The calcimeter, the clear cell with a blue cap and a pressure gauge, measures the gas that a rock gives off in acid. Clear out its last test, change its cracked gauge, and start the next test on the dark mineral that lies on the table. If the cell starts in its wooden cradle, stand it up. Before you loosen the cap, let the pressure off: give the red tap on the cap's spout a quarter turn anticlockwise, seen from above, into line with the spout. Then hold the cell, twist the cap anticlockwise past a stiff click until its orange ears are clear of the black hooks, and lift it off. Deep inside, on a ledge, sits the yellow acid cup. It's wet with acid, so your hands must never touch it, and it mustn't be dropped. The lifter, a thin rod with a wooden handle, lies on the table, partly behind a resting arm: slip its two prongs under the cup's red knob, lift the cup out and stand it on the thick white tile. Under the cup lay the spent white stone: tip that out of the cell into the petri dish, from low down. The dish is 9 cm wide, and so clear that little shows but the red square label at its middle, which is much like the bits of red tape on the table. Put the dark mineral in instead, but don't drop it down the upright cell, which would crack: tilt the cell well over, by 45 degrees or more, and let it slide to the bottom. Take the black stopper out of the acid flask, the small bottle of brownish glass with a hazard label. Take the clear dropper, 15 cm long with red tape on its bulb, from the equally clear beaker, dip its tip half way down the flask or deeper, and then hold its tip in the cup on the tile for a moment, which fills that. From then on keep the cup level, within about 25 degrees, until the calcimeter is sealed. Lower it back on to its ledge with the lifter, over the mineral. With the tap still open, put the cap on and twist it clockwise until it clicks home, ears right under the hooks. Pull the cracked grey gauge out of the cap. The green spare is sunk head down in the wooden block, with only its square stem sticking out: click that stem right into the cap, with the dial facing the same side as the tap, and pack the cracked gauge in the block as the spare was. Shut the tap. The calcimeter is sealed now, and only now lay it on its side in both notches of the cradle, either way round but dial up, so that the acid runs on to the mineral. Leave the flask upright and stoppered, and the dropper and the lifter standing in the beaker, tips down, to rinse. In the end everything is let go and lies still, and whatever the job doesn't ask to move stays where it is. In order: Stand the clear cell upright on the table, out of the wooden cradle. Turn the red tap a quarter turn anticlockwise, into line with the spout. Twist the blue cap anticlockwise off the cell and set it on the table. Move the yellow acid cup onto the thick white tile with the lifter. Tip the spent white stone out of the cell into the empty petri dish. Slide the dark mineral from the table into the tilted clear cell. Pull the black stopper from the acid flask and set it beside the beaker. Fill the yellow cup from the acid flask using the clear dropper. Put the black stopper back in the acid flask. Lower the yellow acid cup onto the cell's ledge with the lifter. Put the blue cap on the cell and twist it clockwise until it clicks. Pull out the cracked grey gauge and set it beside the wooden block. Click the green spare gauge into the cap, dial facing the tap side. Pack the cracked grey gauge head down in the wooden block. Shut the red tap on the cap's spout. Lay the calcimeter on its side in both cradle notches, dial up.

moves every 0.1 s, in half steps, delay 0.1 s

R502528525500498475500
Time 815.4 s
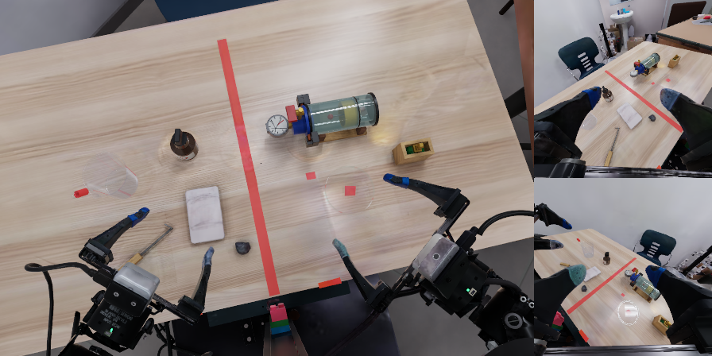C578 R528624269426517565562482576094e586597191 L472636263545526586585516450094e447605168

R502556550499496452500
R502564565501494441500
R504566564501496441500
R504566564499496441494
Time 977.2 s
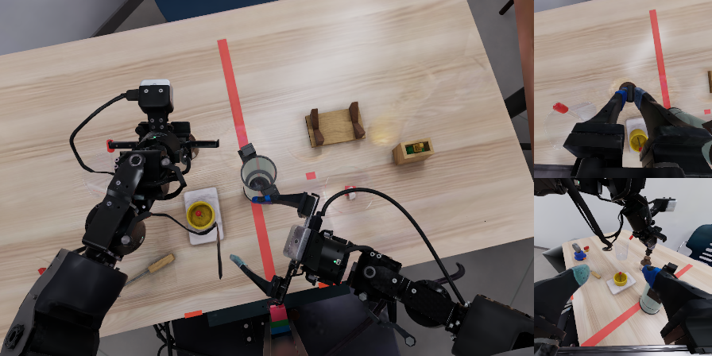C578 R490652265407513535536500593083e580620224 L462667310498581558600501503010e443616229

L501520502
L500520500
L501516504
L500514506
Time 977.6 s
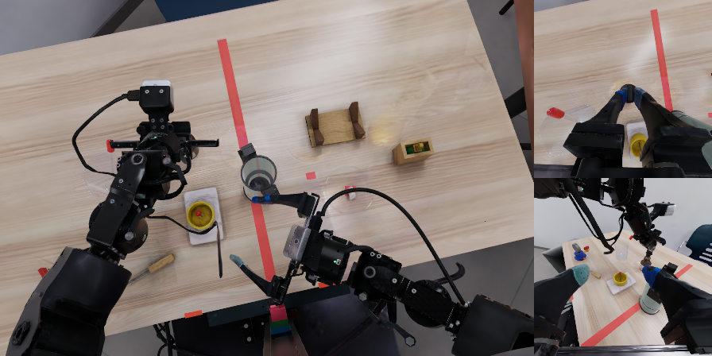C578 R490652265407513535536500593083e580620224 L461670311498581559600501503010e444617230

L500510506502500499491
L498508507506500500491
L500506500517500501491
L501510489525500500491
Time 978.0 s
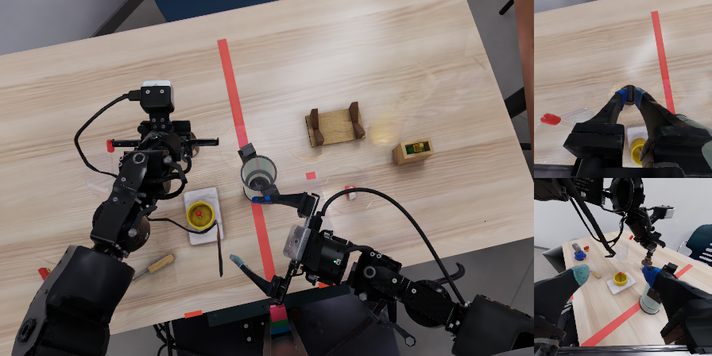C578 R490652265407513535536500593083e580620224 L461671312498578562600501503010e445617230

L503510484518500498491
L496510487515498499491
L493508492519498500491
L493508492515498501491
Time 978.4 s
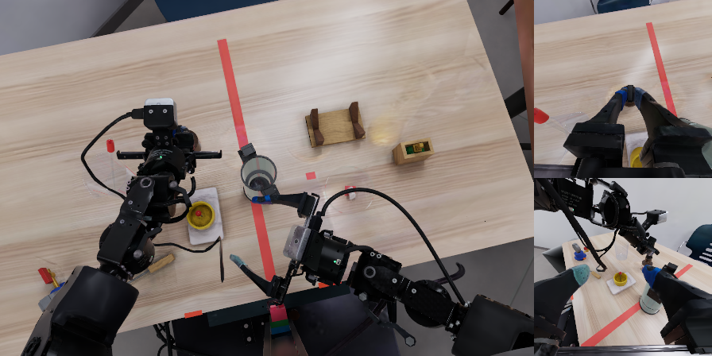C578 R490652265407513535536500593083e580620224 L462673311499568573600500502010e445620225

L494506494
L495502497
L495502497
L495502497
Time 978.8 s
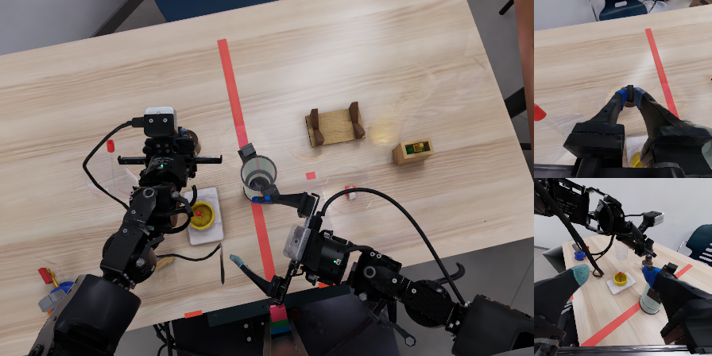C578 R490652265407513535536500593083e580620224 L462673310498564576600500502010e445621222

L495502497
L497502497
L497502499
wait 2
L499502498500500500525
L499502498500500500525
L500500500500500500520
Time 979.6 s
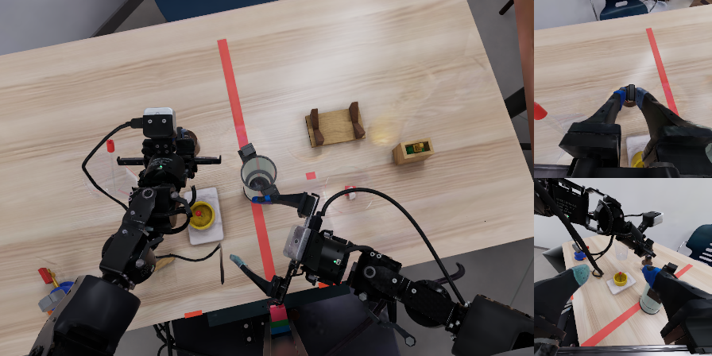C578 R490652265407513535536500593083e580620224 L462674310498565576600500503031e445621222

hold
hold
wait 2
L500466475492508503500
L498434448485514507500
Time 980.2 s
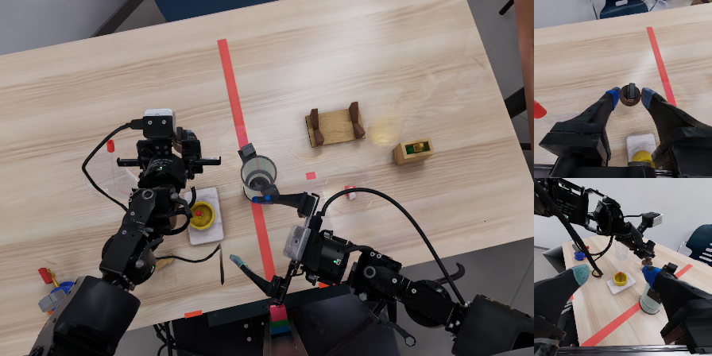C578 R490652265407513535536500593083e580620224 L461673308498566575600500502034e444620221

L496442432477528514500
L506474424466540518500
L501500415459544522500
L498502418461544521500
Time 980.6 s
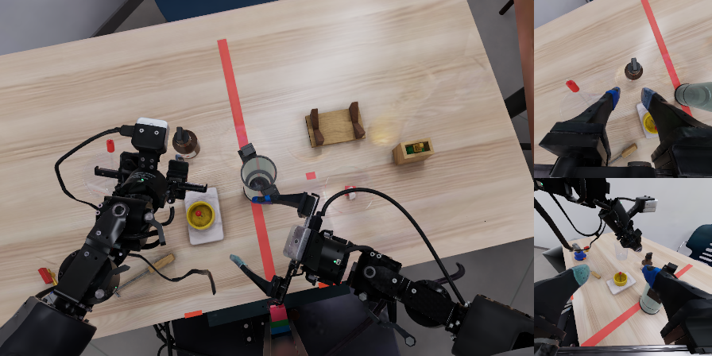C578 R490652265407513535536500593083e580620224 L459666294503580560598510482034e433613216

L496514417459544522505
L496522419459544522505
L496534417459544522500
L493542416458542525500
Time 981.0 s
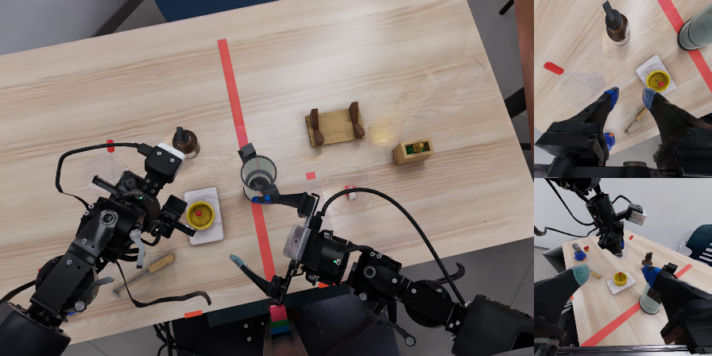C578 R490652265407513535536500593083e580620224 L457670278504594533586514451038e429607216

L491552415458542525500e510512505
L489556417457542523500
L494562413456540521500
L493566410454542521500
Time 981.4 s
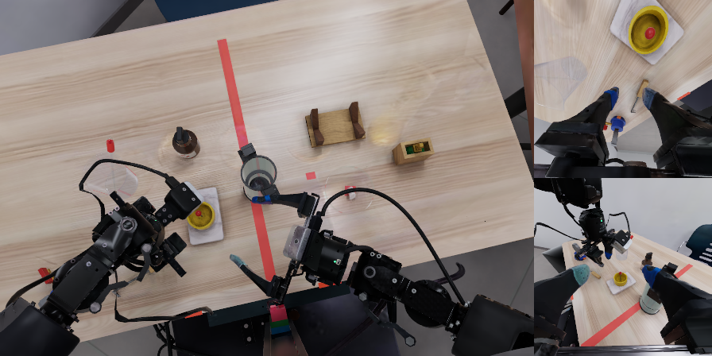C578 R490652265407513535536500593083e580620224 L454679262492600505565509425038e430608217

L496542444473526513500
L501516478489508504500
hold
hold
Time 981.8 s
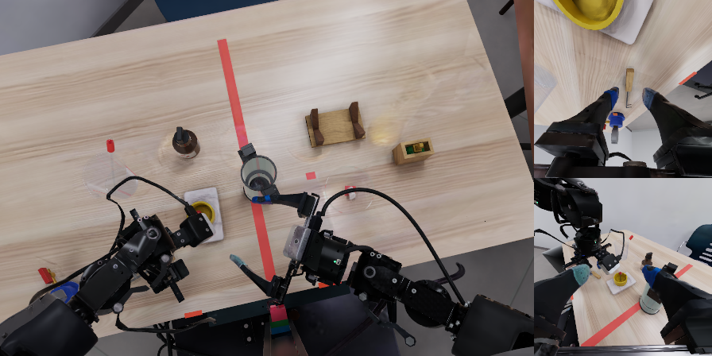C578 R490652265407513535536500593083e580620224 L453686252484598490553500415038e432611219

hold
hold
hold
hold
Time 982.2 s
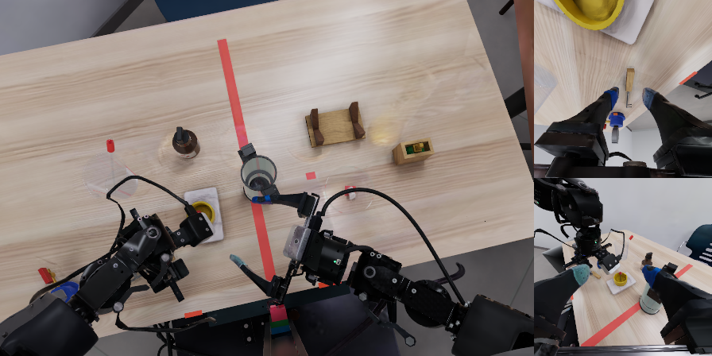C578 R490652265407513535536500593083e580620224 L454686252484598490553500415038e433611219

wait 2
L498510501
L498520501502502499500
L498520501
L500518494
L503518495e513518489
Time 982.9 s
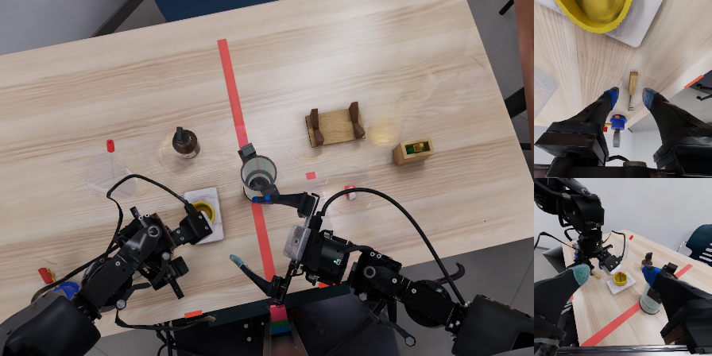C578 R490652265407513535536500593083e580620224 L453689253484598492553501415038e433612219

L503516495e513518487
L503514497
L497514499
L502514499
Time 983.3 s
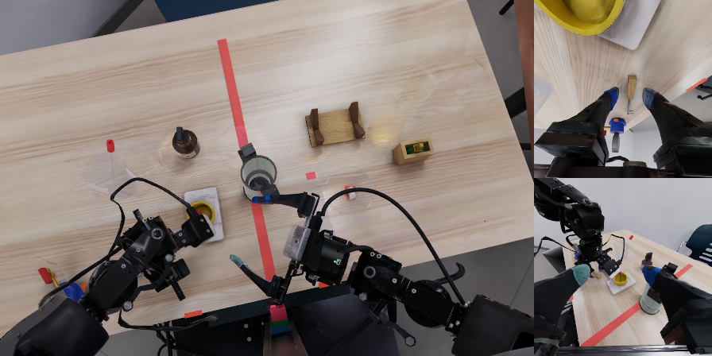C578 R490652265407513535536500593083e580620224 L453692252484598491552501415038e435614218

L502508499500500500463
L501504497500500500463
L501502497500500500476
L501502497500500500489
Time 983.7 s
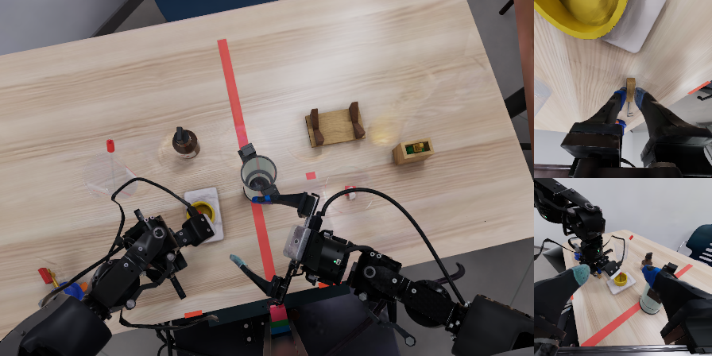C578 R490652265407513535536500593083e580620224 L453692253484598491552501415013e435614218

L501502497500500500489
L501502497500500500489
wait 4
L506458504506498494490
L509416509512496485490
L516406528527494474490
L523416543541490465490
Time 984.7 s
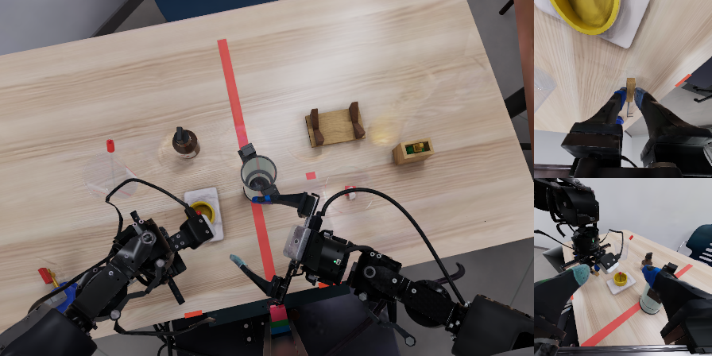C578 R490652265407513535536500593083e580620224 L455684253492600495554501416012e431610215

L527424542543490458490
L520428535539490460490
L509428539540490461490
L502426539542492461490
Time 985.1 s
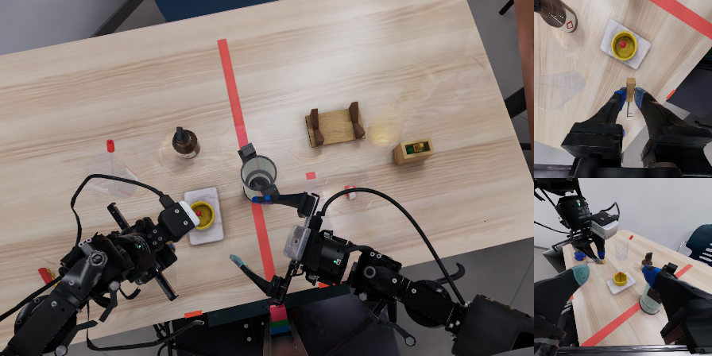C578 R490652265407513535536500593083e580620224 L460670261519595524561507421012e424600206

L493426536540492461490
L490428535539494460490
L494436534539492460490
L493446530538488462490
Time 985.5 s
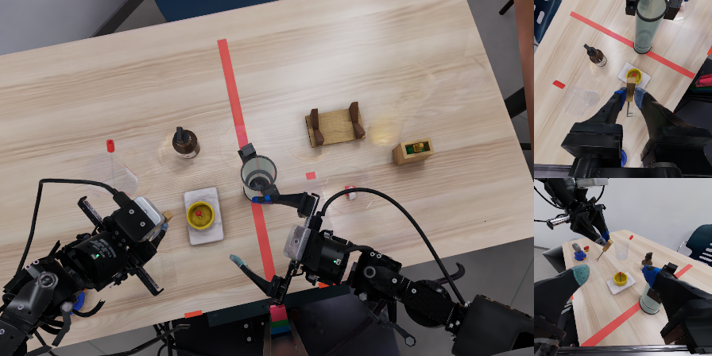C578 R490652265407513535536500593083e580620224 L461655268544574551567510427012e421590199

L503458527535484461490
L509466527535482461490
L516476524533482460490
L525480523532482458490
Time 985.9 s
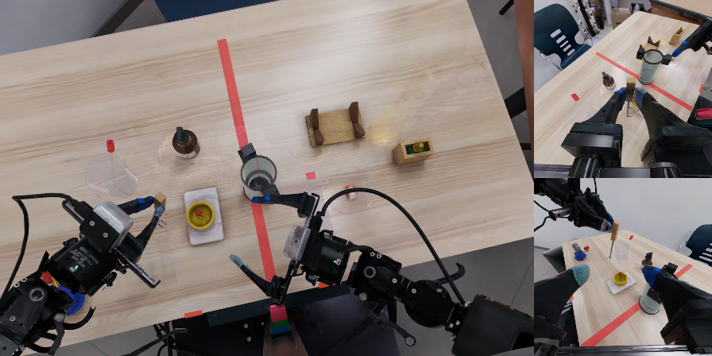C578 R490652265407513535536500593083e580620224 L463645275555539574578506438012e422591197

L520506516525484468490
L514528510518488477490e530570494
L504526505507494489490e522544495
L496508506
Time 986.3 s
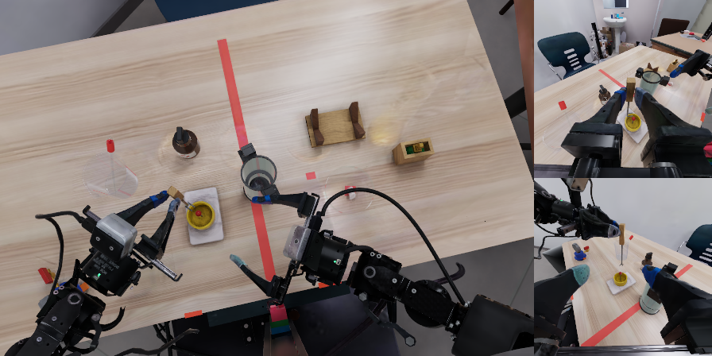C578 R490652265407513535536500593083e580620224 L468648276555520581583499444012e425600197

L492494507
L494492506
L496492506
L496494506
L497494503
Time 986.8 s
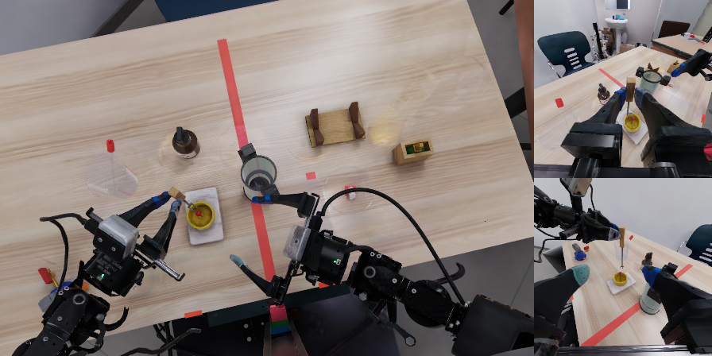C578 R490652265407513535536500593083e580620224 L467648277554519582584499445013e426602197

L497496503
hold
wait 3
L494514500
L485524501
